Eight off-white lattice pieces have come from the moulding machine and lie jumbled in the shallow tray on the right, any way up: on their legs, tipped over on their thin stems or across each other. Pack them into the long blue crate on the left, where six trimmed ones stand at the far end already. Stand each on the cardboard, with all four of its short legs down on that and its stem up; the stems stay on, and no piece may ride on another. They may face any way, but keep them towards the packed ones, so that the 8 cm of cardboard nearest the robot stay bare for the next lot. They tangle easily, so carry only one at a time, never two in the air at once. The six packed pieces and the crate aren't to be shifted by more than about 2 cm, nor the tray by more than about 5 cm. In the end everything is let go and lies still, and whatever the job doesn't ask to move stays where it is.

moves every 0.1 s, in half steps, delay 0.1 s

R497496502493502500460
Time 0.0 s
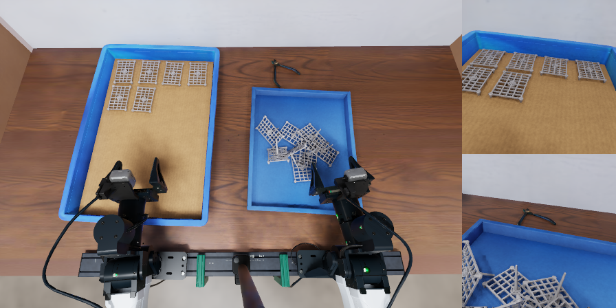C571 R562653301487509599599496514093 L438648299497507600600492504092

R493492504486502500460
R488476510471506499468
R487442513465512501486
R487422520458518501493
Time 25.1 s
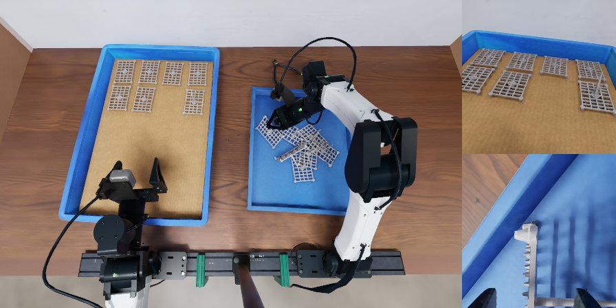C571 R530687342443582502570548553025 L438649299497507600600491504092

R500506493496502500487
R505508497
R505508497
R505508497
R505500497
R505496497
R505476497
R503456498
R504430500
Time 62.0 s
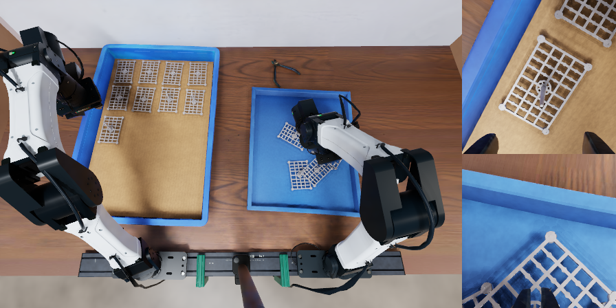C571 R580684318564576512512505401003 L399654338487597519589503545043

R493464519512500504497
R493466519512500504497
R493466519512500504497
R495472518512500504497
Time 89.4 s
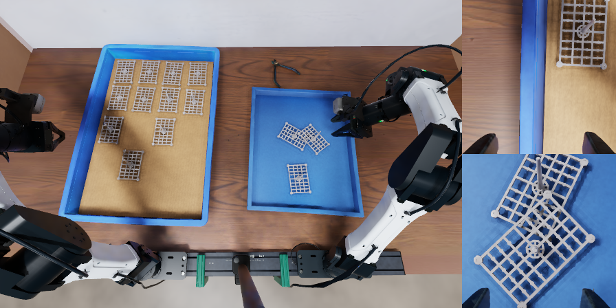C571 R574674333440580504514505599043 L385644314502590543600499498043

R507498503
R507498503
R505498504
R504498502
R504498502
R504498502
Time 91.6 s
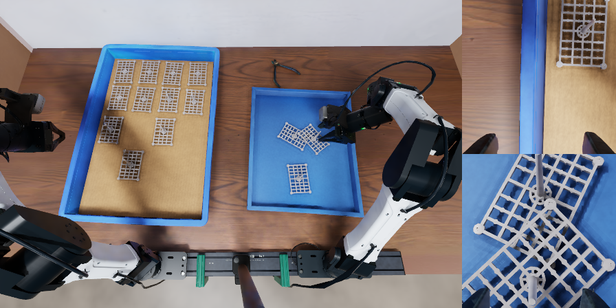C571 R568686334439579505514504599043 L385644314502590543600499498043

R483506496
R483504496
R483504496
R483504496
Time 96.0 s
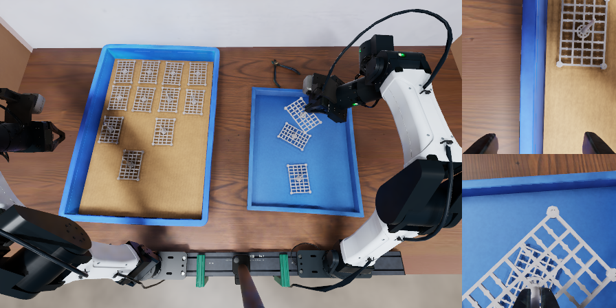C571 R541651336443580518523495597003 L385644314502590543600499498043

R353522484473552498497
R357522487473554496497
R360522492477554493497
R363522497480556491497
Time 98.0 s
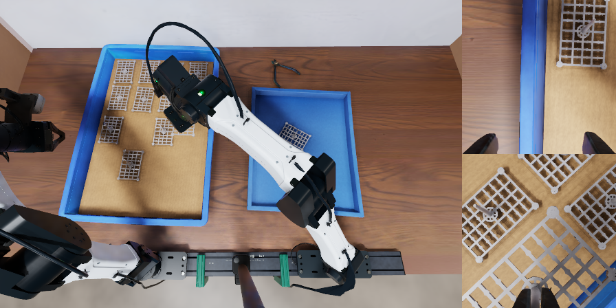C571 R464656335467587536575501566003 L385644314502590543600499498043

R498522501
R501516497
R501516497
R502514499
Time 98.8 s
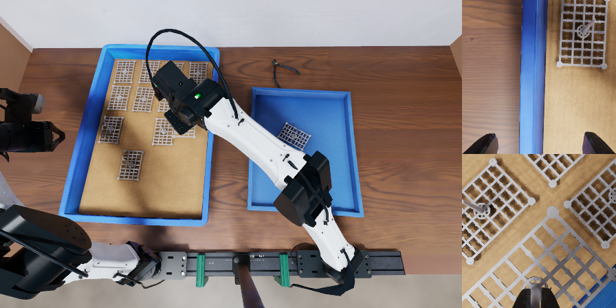C571 R464659335469588535575500566003 L385644314502590543600499498043

hold
R500496500
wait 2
R500496500
hold
R500496500
R500496500
R500496500
hold
R501506502
R500514504
R502534503
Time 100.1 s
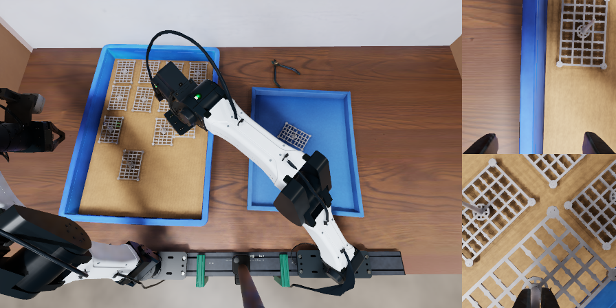C571 R464660336469588536575500566003 L385644314502590543600499498043

R503546505502500499497
R507554500
R509548499
R507532500
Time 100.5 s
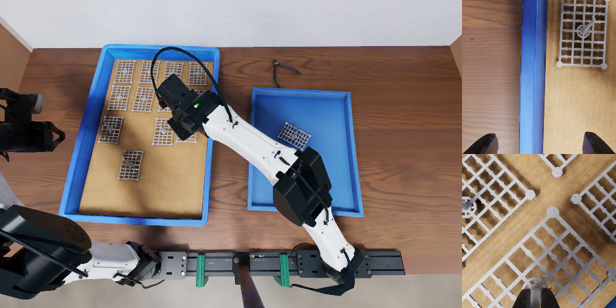C571 R463673336470589535575500566003 L385644314502590543600499498043

R506518501
R504500502
R507498500
R509496499
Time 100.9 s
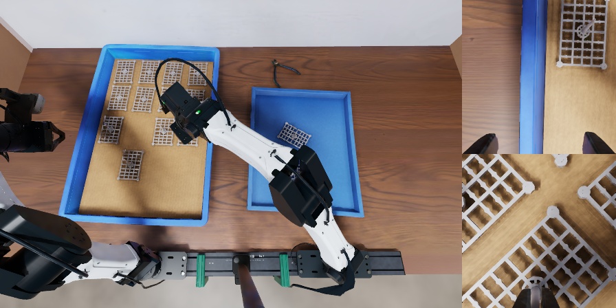C571 R463676336469588536575500566003 L385644314502590543600499498043

R509496499
R509496499
R507496500
R507496500
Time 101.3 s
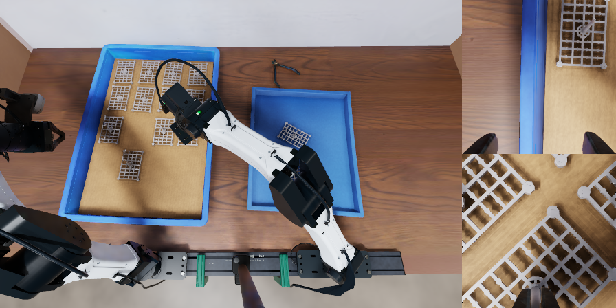C571 R463676336468588536575500566003 L385644314502590543600499498043

R507496500
R506496498502500499523
R504496500502500499523
R501492502500500500516
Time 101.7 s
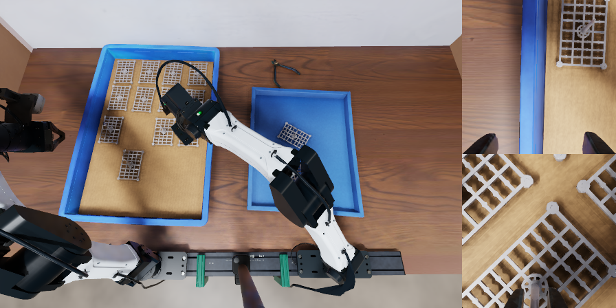C571 R465678335470589535575499566025 L385644314502590543600499498043

R496484505
R492482505
R490480506505500504500
R490472506505500504519
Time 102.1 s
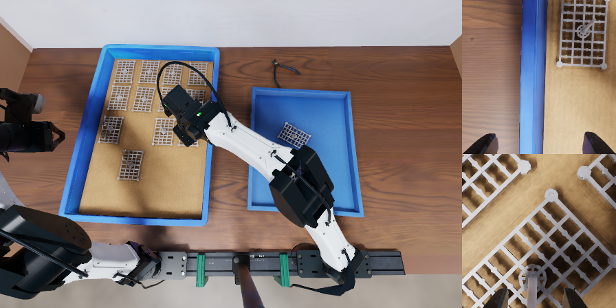C571 R465678335471589535575499566025 L385644314502590543600499498043

R494466506503500505519
R498448501502500503509
R501434497
R497402499503500505500
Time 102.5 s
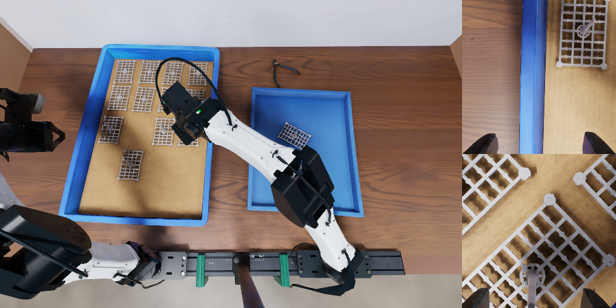C571 R465674335472590534575499566043 L385644314502590543600499498043

R497378502506500506500
R513376501507498507500
R528386499507494507500
R572430490501486502500
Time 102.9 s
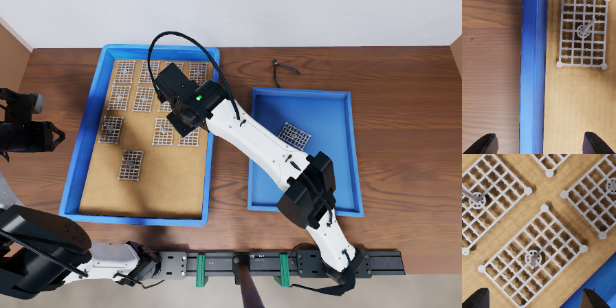C571 R467655333470589536574498567043 L385644314502590543600499498043

R605456490499482503500
R640488485496476500500
R649512477494472499500
R648530468493466497500
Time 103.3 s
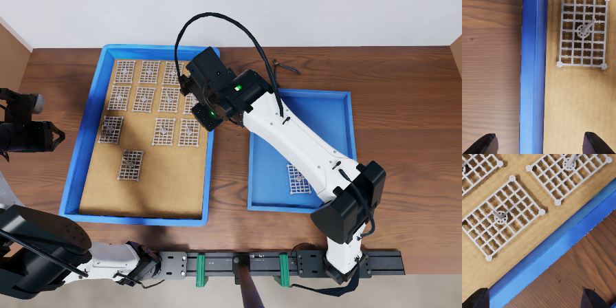C571 R485647333468588536571497571043 L385644314502590543600499498043

R645536463492462498500
R642532462493460500500
R640528463494460502500
R639528462494458502500
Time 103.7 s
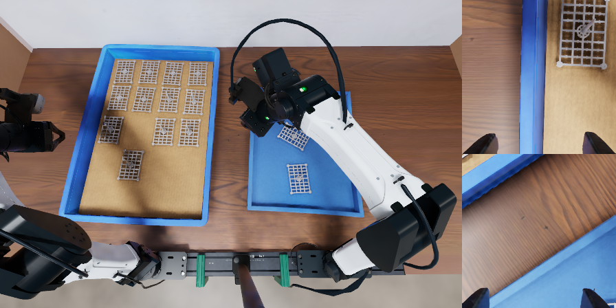C571 R512650329466589530562498579043 L385644314502590543600499498043

R640530459494456502500
R636532461494456502500
R634530460495454503500
R623528462496456505500
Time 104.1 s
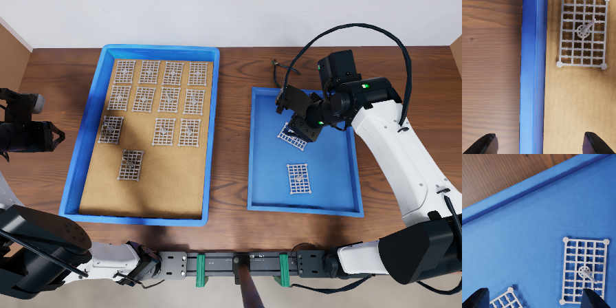C571 R539652324464591521550500586043 L385644314502590543600499498043

R613526466500458507500
R579524476500464507500
R551524484500470507500
R517522494498476508500
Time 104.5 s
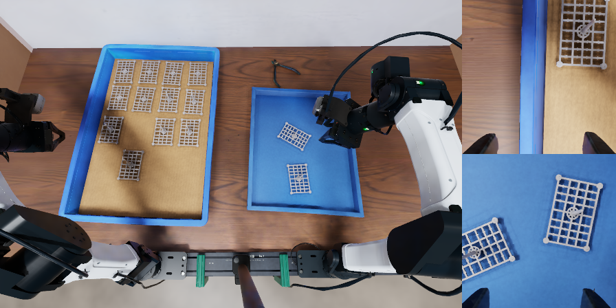C571 R560653319462591516536499593043 L385644314502590543600499498043

R503520501496486509500
R495516503496492509500
R495514503495496510500
R495516503494500509500
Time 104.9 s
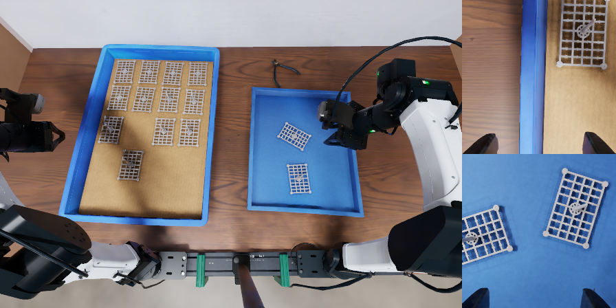C571 R560654318461591514530497595043 L385644314502590543600499498043

R495516503494500509500
R497512502493502507500
R498508501496502505500
hold
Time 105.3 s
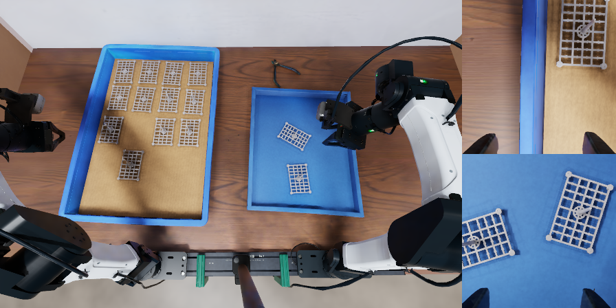C571 R560656319458590512530501596043 L385644314502590543600499498043

hold
hold
hold
hold
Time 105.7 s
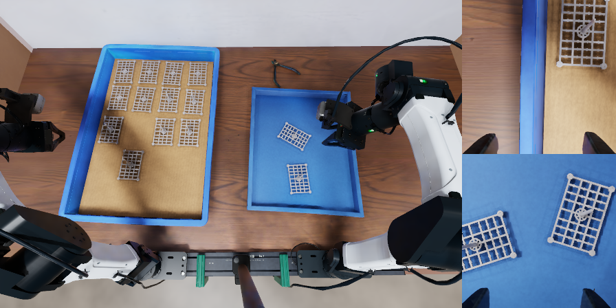C571 R560655319458590512530501596043 L385644314502590543600499498043

R500508488500498500500
R499516477501498502500
R500540443500494504500
R497554417503492508500
R493560403505488508500
R488564406508486509500
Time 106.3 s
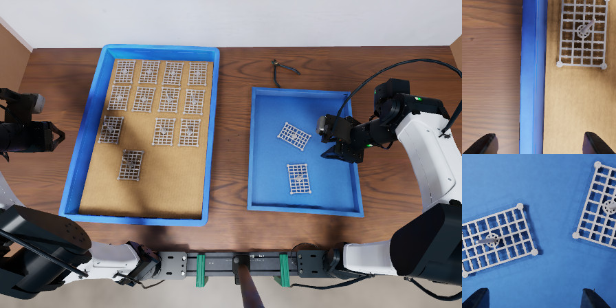C571 R560664308454588510529504596043 L385644314502590543600499498043

R481562429507488507500
R475558449506490506500
R477542472504494502500
R478530481
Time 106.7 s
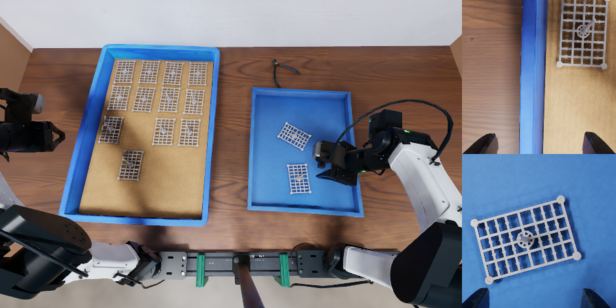C571 R559673300452587511525502597043 L385644314502590543600499498043

R484514489
R484508489
R485504488
R487504487
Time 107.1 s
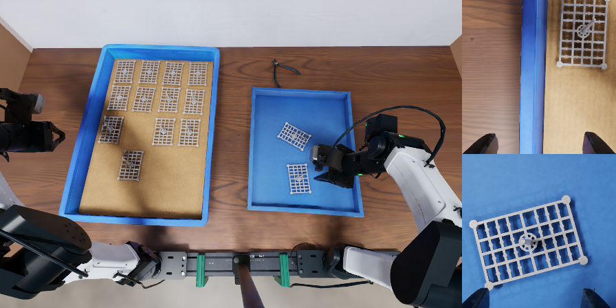C571 R558675300451587511525501597043 L385644314502590543600499498043

R487504487
R488504489
R490502492
R495500496
hold
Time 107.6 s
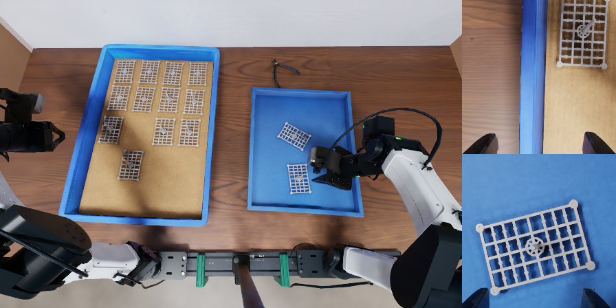C571 R556676299451587511524501597043 L385644314502590543600499498043

hold
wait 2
R488520489494496502500
R479540478487494501500
R474550481487494501500
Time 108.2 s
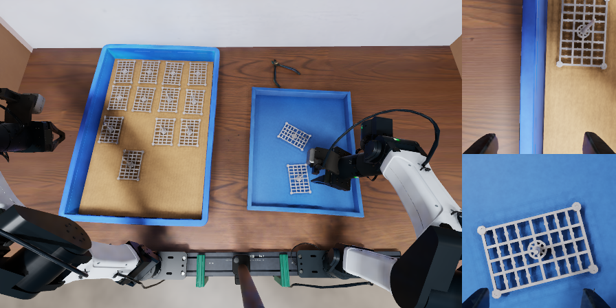C571 R555678297451587509522502598043 L385644314502590543600499498043

R476552492490498499500
R479548501493502500500
R481544503493504500500
R487536506496506500500
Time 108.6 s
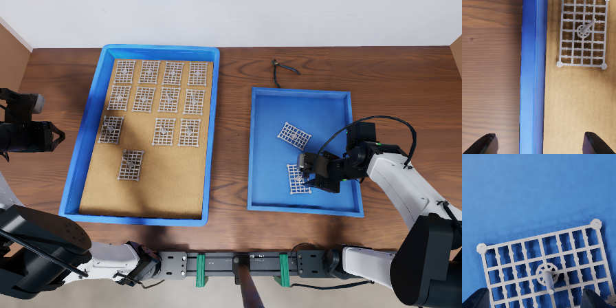C571 R550685298451587508520502598043 L385644314502590543600499498043

R491526508498506501500
R495518508500506500500
R496514505
R497512499
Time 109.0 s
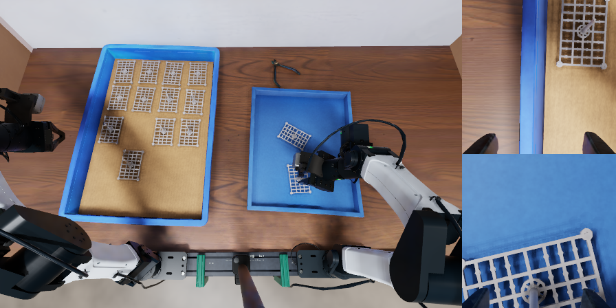C571 R549687300451586512522499598043 L385644314502590543600499498043

R500510500
R502510499
R502510499
R502510499
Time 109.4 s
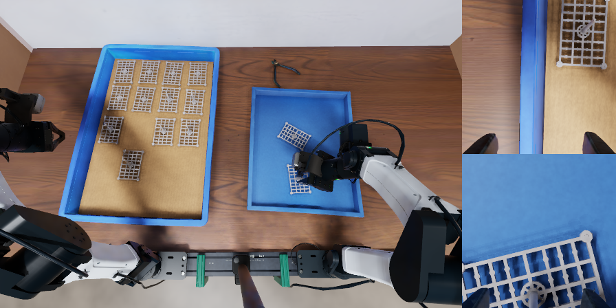C571 R549687300451586512523499597043 L385644314502590543600499498043

R502510499
R502508499497500499460
R501504502499500498460
R501502502500500500480
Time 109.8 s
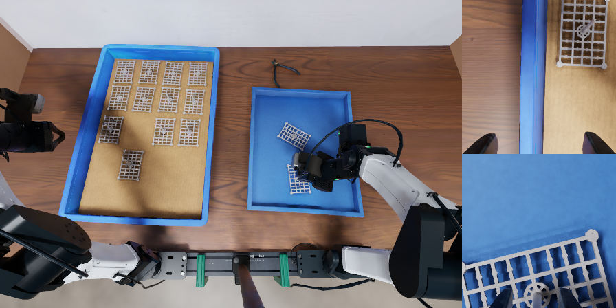C571 R549688300451586510523501597003 L385644314502590543600499498043

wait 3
R501494502
R501486502
R501462502
R500436504
R501406513506500498497
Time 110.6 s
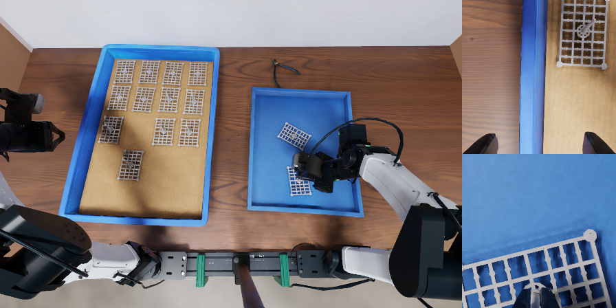C571 R549687298450587507523505597003 L385644314502590543600499498043

R503386524513500499497
R503400524515500498497
R502420518513500499497
R502448511511500498497
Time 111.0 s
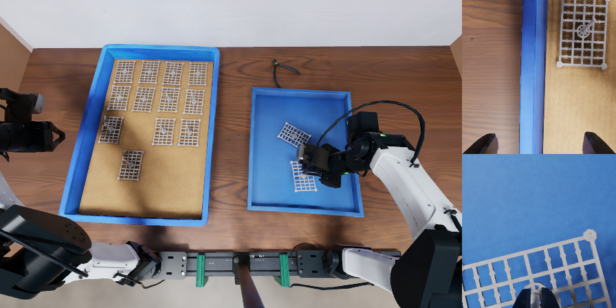C571 R549673299451587507523505597003 L385644314502590543600499498043

R501464509511500498497
R503474508509500499497
R502476506508500497497
R502476506508500497497
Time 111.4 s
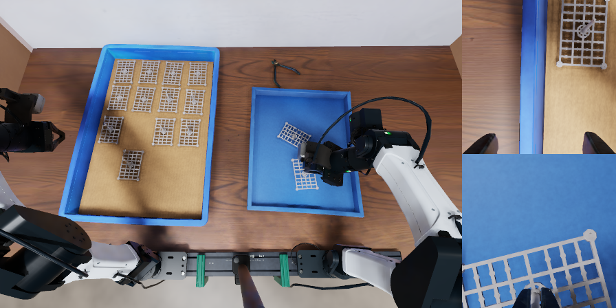C571 R549671299451587508523504597003 L385644314502590543600499498043

R502476506508500497497
R502480506506500498497
R500488504
hold
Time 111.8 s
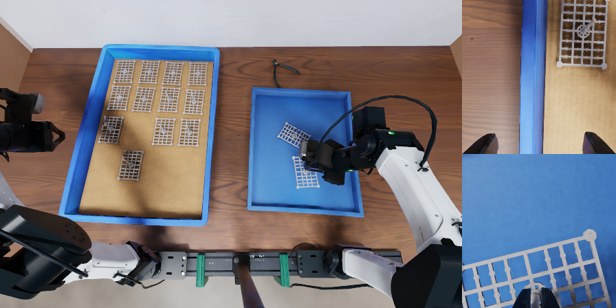C571 R549668300451587511523501597003 L385644314502590543600499498043

hold
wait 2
R484498501
R468494501
R429486504500504500497
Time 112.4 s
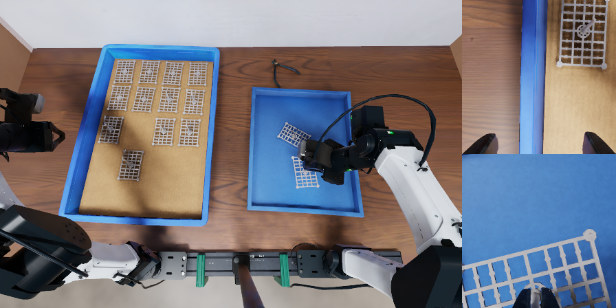C571 R547668300451587509521502598003 L385644314502590543600499498043

R403480512501508502497
R374474514498512501497
R360472515496518500497
R354474517493522500497
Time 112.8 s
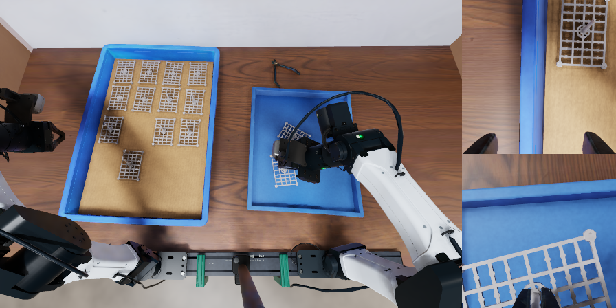C571 R526663301451586511517497598003 L385644314502590543600499498043

R355482518490524499497
R359490521488526496497
R359490523491526496497
R355488525495524496497
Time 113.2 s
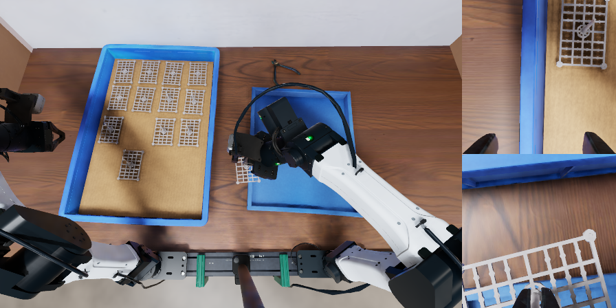C571 R499657302451586511521500598003 L385644314502590543600499498043

R353488527495522496497
R356494527497522495497
R363500527497520495497
R390520525497518495497
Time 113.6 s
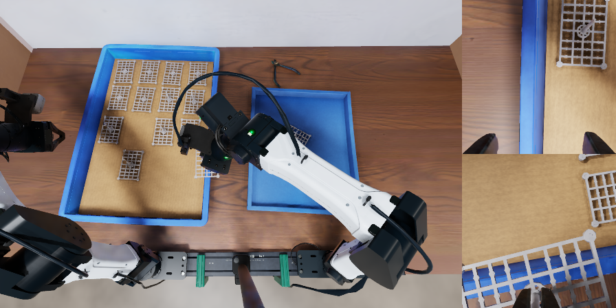C571 R476653304451586513525500597003 L385644314502590543600499498043

R412534522497516495497
R451546517496512493497
R474548514498510494497
R491538513500508496497
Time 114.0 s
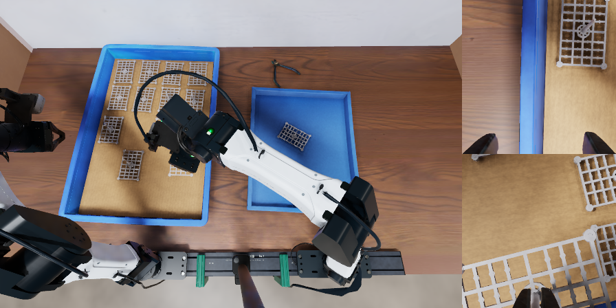C571 R462655305453587514530501595003 L385644314502590543600499498043

R494528513501504497497
R499528510
R498528508
R498528508
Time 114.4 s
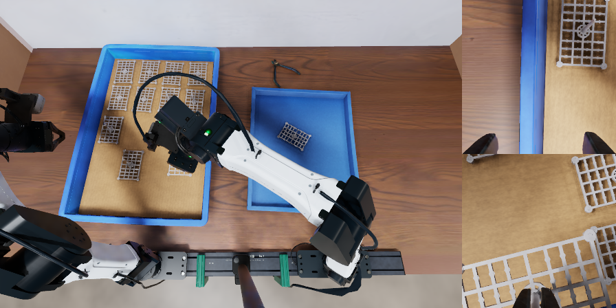C571 R461656306453587515532501595003 L385644314502590543600499498043

R498528508
R500526507
R503520505
R502512503
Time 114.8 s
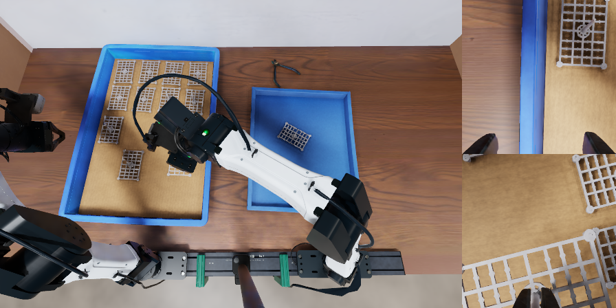C571 R460658307454587515532501595003 L385644314502590543600499498043

R504508502
R504508500
R504506500
R504506500
R504506500
R502504499
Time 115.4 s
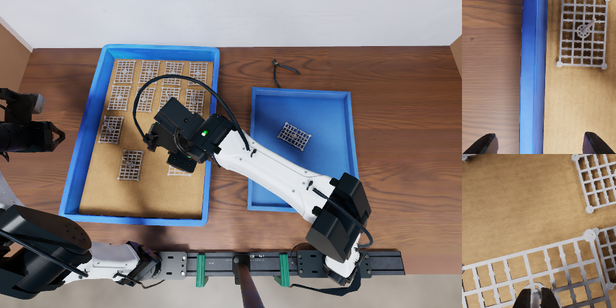C571 R461659307454587515532501595003 L385644314502590543600499498043

hold
hold
hold
R500508500
R500518500
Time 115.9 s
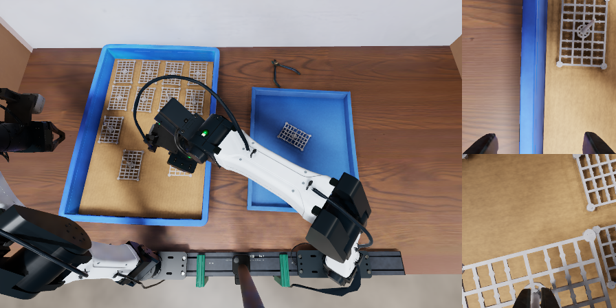C571 R461659307454588515532501595003 L385644314502590543600499498043

R500540500500502500497
R500554500
R502564499
R502564499
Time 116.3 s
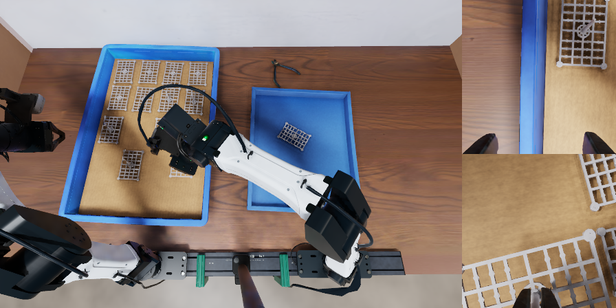C571 R460667307453587516532500595003 L385644314502590543600499498043

R502556496
R502546496
R501528497
R501516497
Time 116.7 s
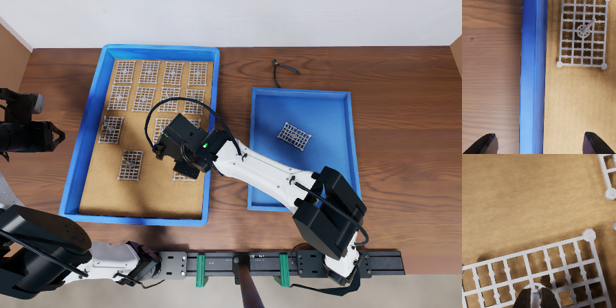C571 R461675307454588515532500595003 L385644314502590543600499498043

R499506498
hold
hold
hold
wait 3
